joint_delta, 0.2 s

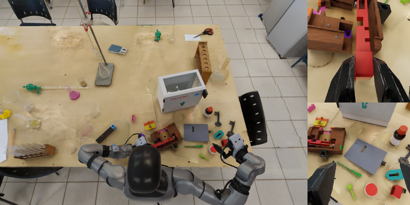R joints 41 -68 -83 -6 40 49 86, 168 -342 251, 68 42 -61, 51 -86 -2, 80. L joints -72 74 -112 -38 -71 -7 9, 174 3 52, 23 -82 -52, -87 -41 26, 20. Camera -12 -25 1024, 44 1 -90, 0 -100 -1

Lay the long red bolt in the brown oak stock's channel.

L505493497509507500511487
